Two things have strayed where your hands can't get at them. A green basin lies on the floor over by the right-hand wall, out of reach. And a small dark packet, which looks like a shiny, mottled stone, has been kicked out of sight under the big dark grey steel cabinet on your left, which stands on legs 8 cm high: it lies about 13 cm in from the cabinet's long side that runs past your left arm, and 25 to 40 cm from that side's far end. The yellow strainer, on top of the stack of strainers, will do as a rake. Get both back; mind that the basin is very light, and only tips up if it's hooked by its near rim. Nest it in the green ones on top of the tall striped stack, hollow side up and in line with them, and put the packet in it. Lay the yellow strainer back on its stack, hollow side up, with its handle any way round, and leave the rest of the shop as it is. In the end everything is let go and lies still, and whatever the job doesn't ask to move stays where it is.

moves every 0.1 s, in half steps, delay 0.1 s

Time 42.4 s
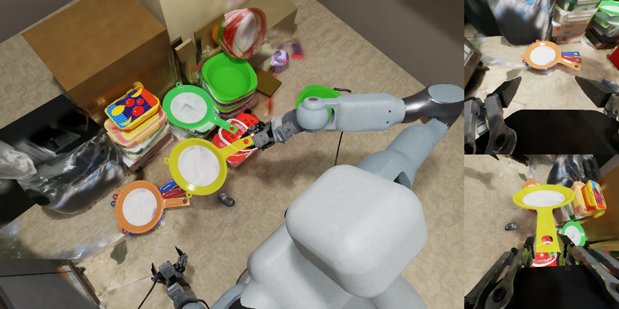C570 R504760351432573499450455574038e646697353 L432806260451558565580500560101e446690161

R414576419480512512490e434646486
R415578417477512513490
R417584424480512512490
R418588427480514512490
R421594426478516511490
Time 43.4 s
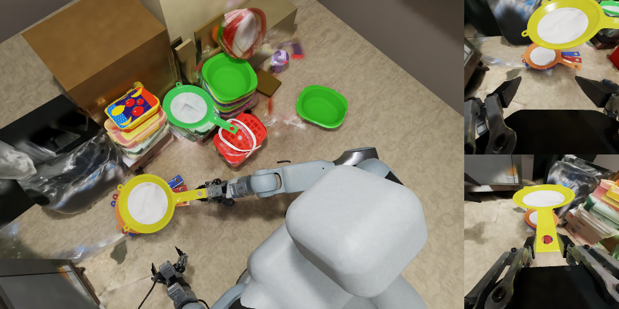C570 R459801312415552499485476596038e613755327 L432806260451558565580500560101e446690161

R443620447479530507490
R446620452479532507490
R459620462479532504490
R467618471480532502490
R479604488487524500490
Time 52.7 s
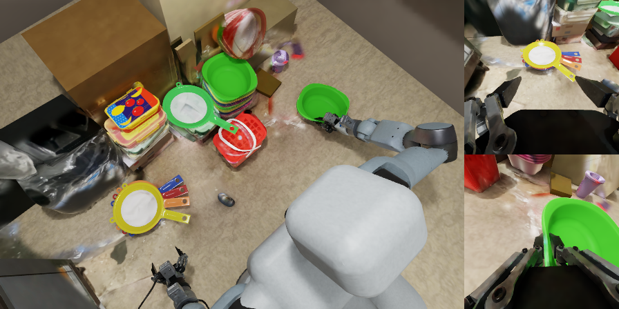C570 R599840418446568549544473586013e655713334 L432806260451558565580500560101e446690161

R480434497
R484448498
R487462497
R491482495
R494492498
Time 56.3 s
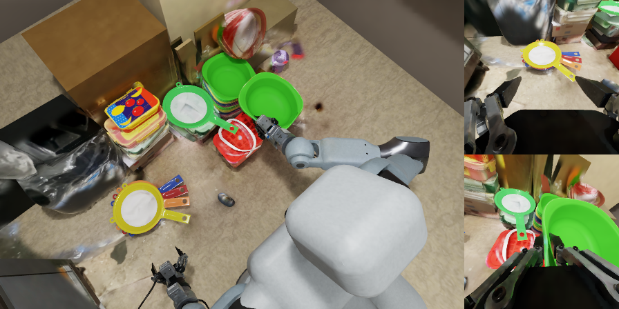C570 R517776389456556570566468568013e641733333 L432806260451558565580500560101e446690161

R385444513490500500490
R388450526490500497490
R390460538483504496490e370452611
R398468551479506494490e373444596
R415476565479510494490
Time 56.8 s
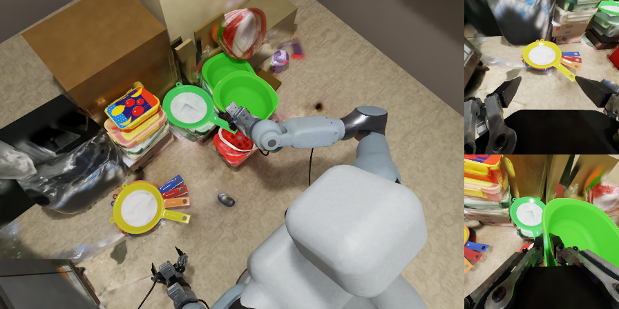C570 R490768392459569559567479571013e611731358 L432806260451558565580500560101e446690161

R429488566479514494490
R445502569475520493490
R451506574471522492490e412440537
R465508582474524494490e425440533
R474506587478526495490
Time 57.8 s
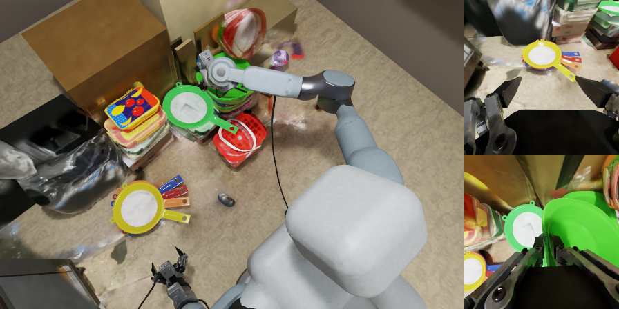C570 R470772424473588538583501556013e579709374 L432806260451558565580500560101e446690161

R509526559504502498490
R507532546510502497490
R506540538515500497490e495484503
R504550524518498497490e495486503
R508546525522498495490
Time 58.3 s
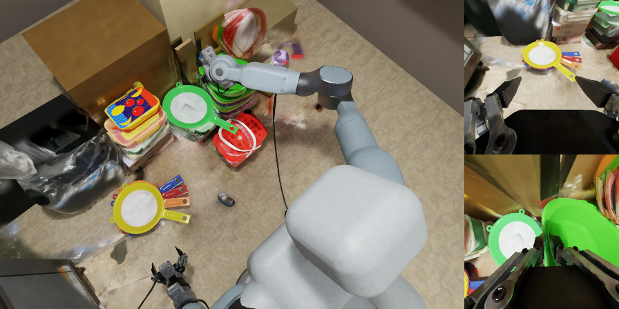C570 R471779437474585546583495555013e577705375 L432806260451558565580500560101e446690161

R505550517522500495490
R501554506521500496490
R500554503519498495490e483516492
R503554505519498495490e482516491
R502538507517498495490
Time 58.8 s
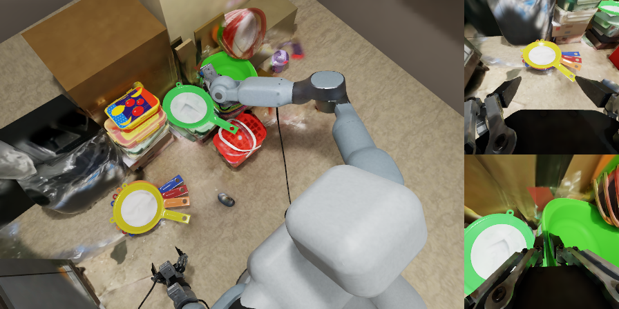C570 R472791441477574563583482552013e575709374 L432806260451558565580500560101e446690161

R503532500511500496490
R502516501507500498528
R500508500501500498528
R499502502500500500522
R498500499500498500507
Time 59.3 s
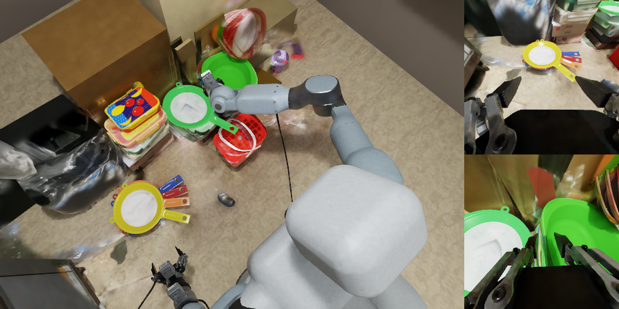C570 R473796442478570568583477551036e573711373 L432806260451558565580500560101e446690161

hold
hold
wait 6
R504484488
R508466473
R512444453
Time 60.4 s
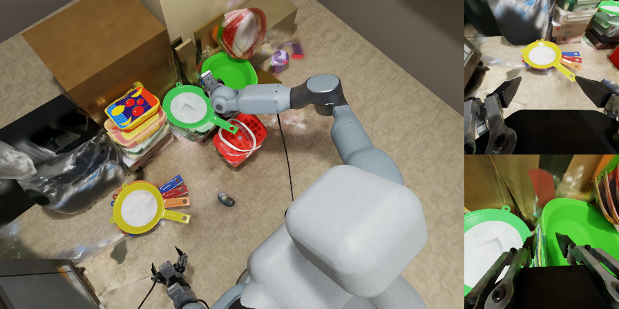C570 R474794440478570568582476552040e575711373 L432806260451558565580500560101e446690161

R513432436
R508450404498492506508
R504474376495484509508
R507502357494480508515
R508512353494478508511e554534487
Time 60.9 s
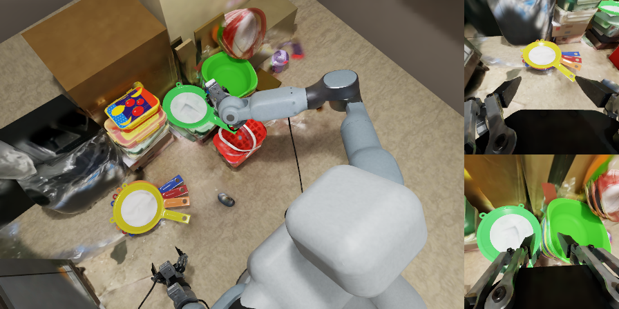C570 R477782419471570566580480557049e586708375 L432806260451558565580500560101e446690161

R509518351494478508516e551540481
R513518352493480509511
R510516352493480509516
R512516353491480508511
R513518352492478507516
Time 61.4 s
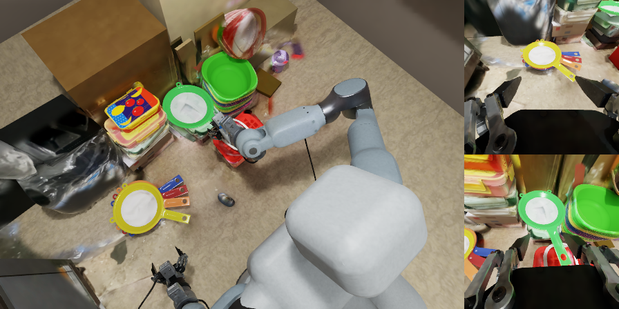C570 R479785383454569555569489571072e597715371 L432806260451558565580500560101e446690161

R515518356494480508512e524544473
R518530358492482507515e521554468
R520540360489484504510
R523556372490488500511
R525572382490492497507
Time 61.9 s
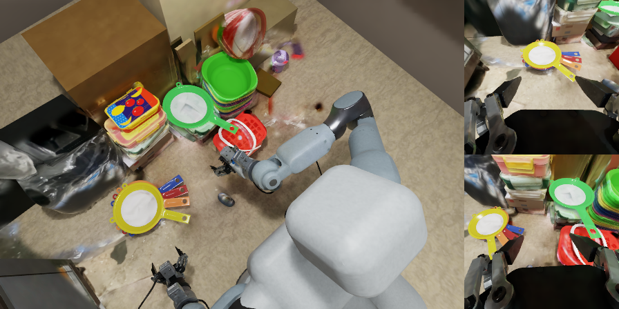C570 R482792349442569543557497582093e600726365 L432806260451558565580500560101e446690161

R530592401489496494506e499564453
R533604417490500490500e504568447
R537616435490506487500
R532614447492508488500
R536620455493508487500
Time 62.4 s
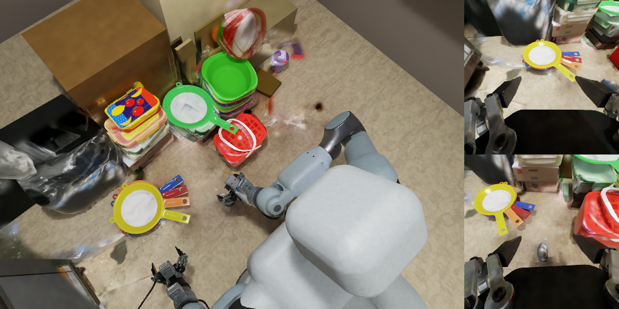C570 R488815326445575536556501583100e599740355 L432806260451558565580500560101e446690161

R536620452491506485500e501552442
R529594464494506488500e506542448
R523568477495506491500
R509534492
R504512501
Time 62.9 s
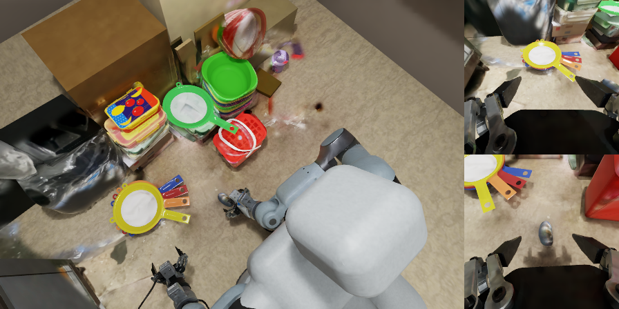C570 R495837317454582534560500580100e598749345 L432806260451558565580500560101e446690161

hold
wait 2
R495520503500502500500
R489540507500504500500
R486560514501506498500
R483570518501506498500
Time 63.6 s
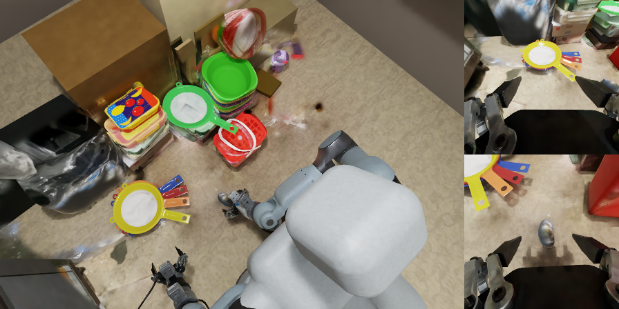C570 R493843318454582535561501579100e596751343 L432806260451558565580500560101e446690161

R485568519501504498492
R489562520501502498492e490518471
R493546515501502498492e496514476
R500536510
R498518506500500500460
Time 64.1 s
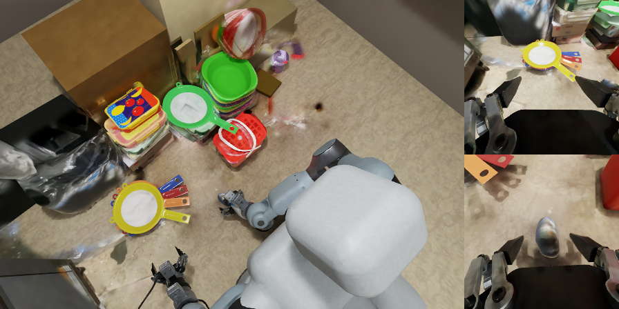C570 R489857321455582536563500578092e592755337 L432806260451558565580500560101e446690161

R501506506500500500460
R500500503500500500460
R502500504500500500460
R503500502500500500460
R503500502500502500460
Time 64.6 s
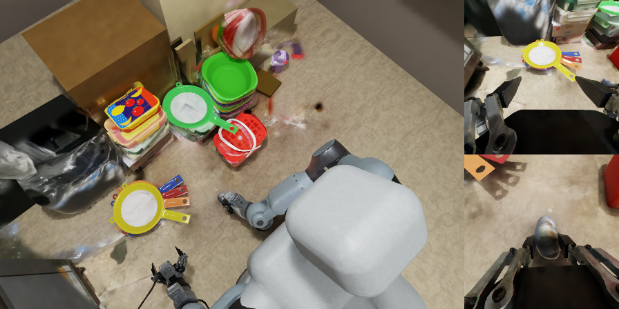C570 R489858321455582535563501578041e591755336 L432806260451558565580500560101e446690161

R500500503501502498460
R502500501501500498460
hold
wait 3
R501472508502496504490
R503440515503494505490
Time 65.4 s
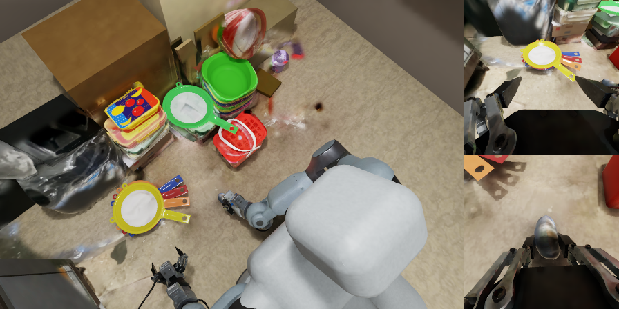C570 R489857321455582536562500578041e592754337 L432806260451558565580500560101e446690161

R501400524505490509490
R498372524507486513490
R502362527507486513490e566454542
R500362523504486514490e568452534
R498362524503488515490
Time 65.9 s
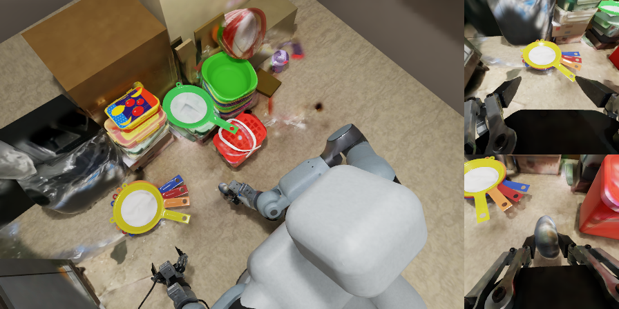C570 R491831329445576535554499584041e604744348 L432806260451558565580500560101e446690161

R499362527506486515490
R499364543507490513490
R498372557506494512490e560438525
R498388580504500511490e555440518
R500404600504506511490
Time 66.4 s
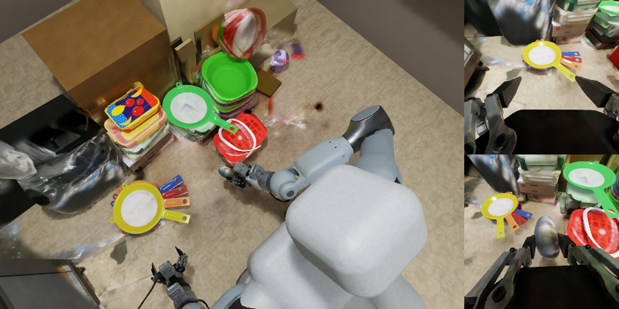C570 R493799340435568534546500589041e619729357 L432806260451558565580500560101e446690161

R499428620505512507490
R497448628503518502490
R497464638503522502490
R499474642502524501490
R501482644500524500490e499498502
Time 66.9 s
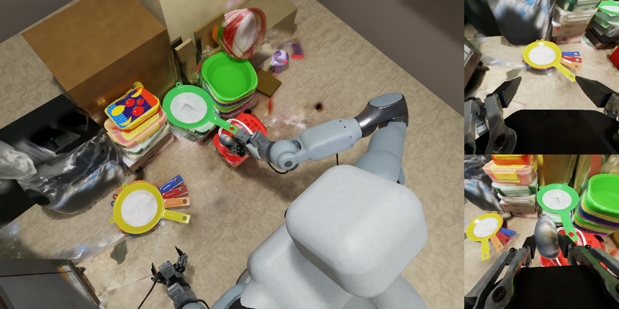C570 R493786370438566543558501581041e625718361 L432806260451558565580500560101e446690161

R499480645503524500490e492506501
R502482645502526501490
R500482641500524500490
R501480644501524498490
R501480644502524501490
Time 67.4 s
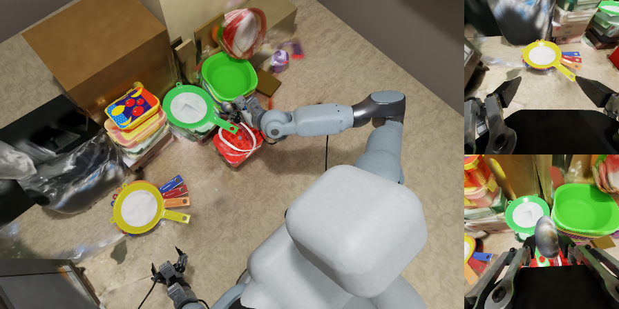C570 R494782405449567554573500568041e621718363 L432806260451558565580500560101e446690161

R500484641500524500490
R503488641500524500490e450518511
R502508622498522499490e448520507
R505534603497518498490
R501552575495512496490
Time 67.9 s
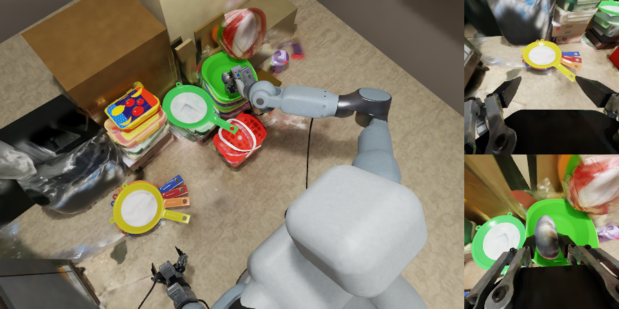C570 R494782437461568562585500553041e611720366 L432806260451558565580500560101e446690161

R505562555494510495490
R503566538494506495490
R503566531495504496490
R504566527494504498490
R504566527494504498490
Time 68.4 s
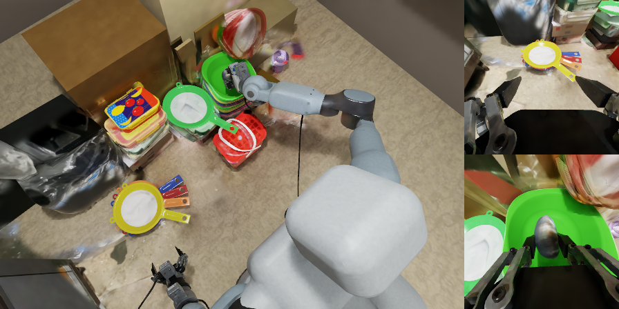C570 R494798448466572561588500548041e600724366 L432806260451558565580500560101e446690161

R503550522495502496490
R505534517
R503514510498502499525
R502506504500502500525
R497500500500502500521
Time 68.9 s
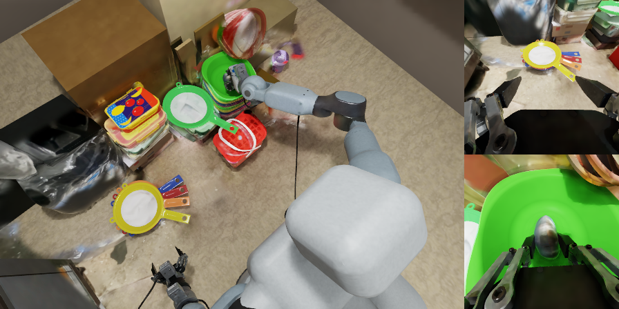C570 R494807452468575559588500547050e595726366 L432806260451558565580500560101e446690161

R499500502500500500507
hold
hold
hold
hold
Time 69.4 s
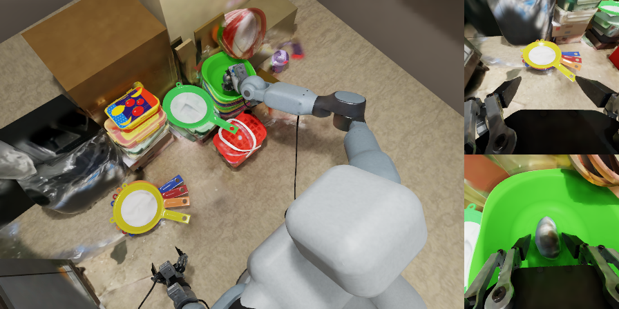C570 R494807452468574559588500547064e595726366 L432806260451558565580500560101e446690161

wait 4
R504482488
R512466476
R515442458
R518430445
R516422438
R517422434
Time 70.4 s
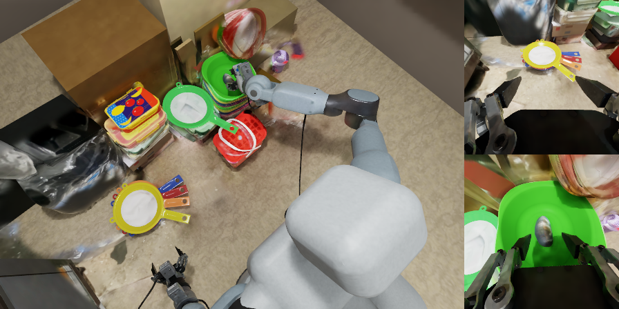C570 R500795444470575559589500546064e606723366 L432806260451558565580500560101e446690161

R522432421503496502506
R529442408505496504506
R536464388503492502513
R538476379505492504510e573472479
R541484374505492504515
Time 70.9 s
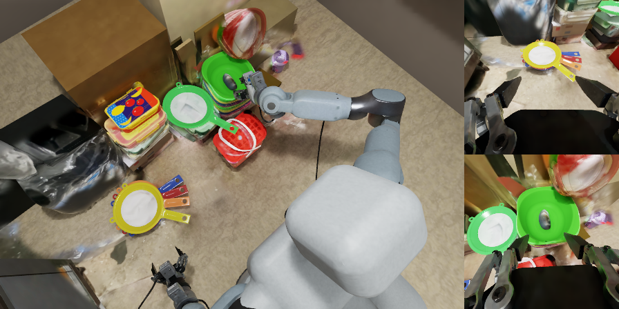C570 R509780424467572561588500548075e622716363 L432806260451558565580500560101e446690161

R541488372503490502511
R543488373503490502516
R543488373505492504511
R533492398502494504511e541484474
R524498422499494502506e529492480
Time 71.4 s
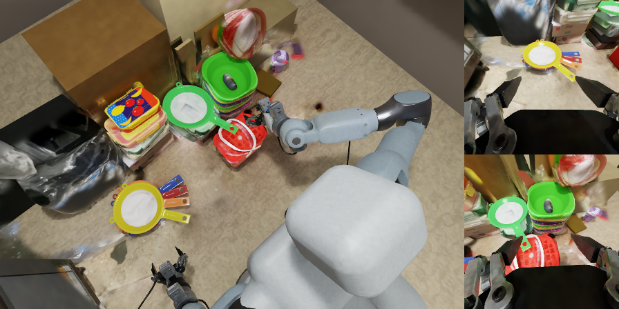C570 R520776395461567563585500553097e637709357 L432806260451558565580500560101e446690161

R513496464
R504500485
hold
hold
hold
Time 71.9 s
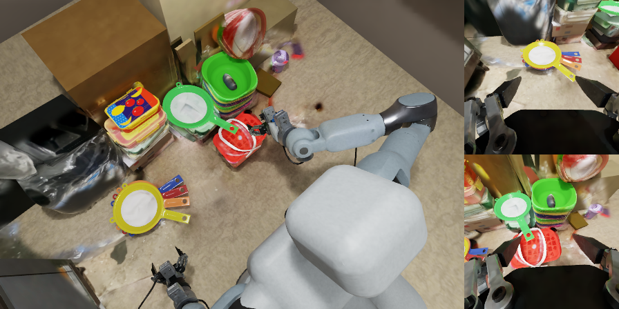C570 R522776388460567562584500555101e640708355 L432806260451558565580500560101e446690161

hold
hold
hold
hold
hold
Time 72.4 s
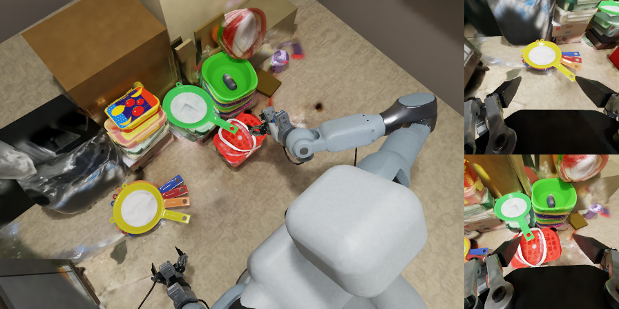C570 R522776388460567562584500554101e640708355 L432806260451558565580500560101e446690161

hold
hold
hold
hold
hold
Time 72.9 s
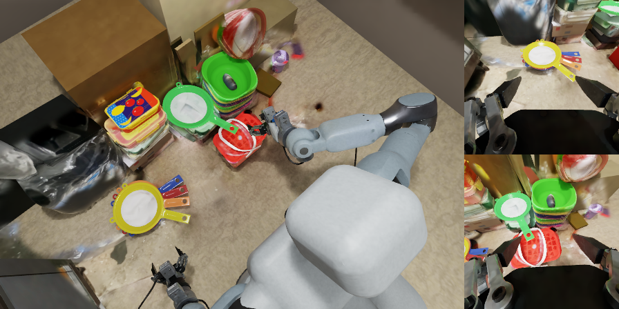C570 R522776388460567562584500554101e640708355 L432806260451558565580500560101e446690161

done
